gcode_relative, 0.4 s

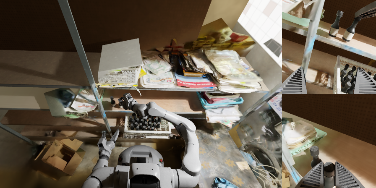R 594 196 139, 64 55 -53, 65 -76 0, 25. L 356 261 5, 93 0 -37, 12 -95 30, 118. Camera -80 31 1075, 62 -1 -79, 2 -100 3

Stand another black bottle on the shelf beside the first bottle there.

T1 G91 G1 X10.6 Y8.4 Z-3.7 A-0.2 B0.1 C-0.8 S15.0
T2 G91 G1 X0.0 Y0.0 Z0.0 A0.0 B0.0 C0.0 S119.1
